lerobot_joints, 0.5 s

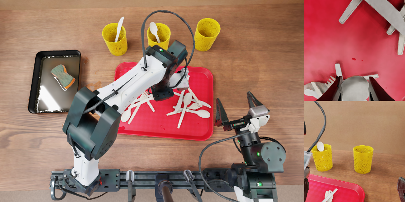R joints 0 1 2 0 -11 0, 234 -217 204, 98 18 2, 18 -98 -1, 95. L joints -39 119 94 -66 1 35, 302 -1 75, -2 -2 -100, -96 -27 3, 30. Camera 55 30 790, 29 0 -96, -2 -100 -1
{"right_j1.pos": 0.2, "right_j2.pos": 1.2, "right_j3.pos": 1.8, "right_j4.pos": 0.2, "right_j5.pos": -11.2, "right_j6.pos": 0.3, "right_grip.pos": 100, "left_j1.pos": -38.9, "left_j2.pos": 118.8, "left_j3.pos": 94.1, "left_j4.pos": -65.7, "left_j5.pos": 1.0, "left_j6.pos": 35.4, "left_grip.pos": 31}

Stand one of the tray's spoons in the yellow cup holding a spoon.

{"right_j1.pos": 0.2, "right_j2.pos": 1.2, "right_j3.pos": 1.8, "right_j4.pos": 0.2, "right_j5.pos": -11.2, "right_j6.pos": 0.3, "right_grip.pos": 100, "left_j1.pos": -38.7, "left_j2.pos": 118.4, "left_j3.pos": 94.4, "left_j4.pos": -65.3, "left_j5.pos": 0.7, "left_j6.pos": 35.2, "left_grip.pos": 0}
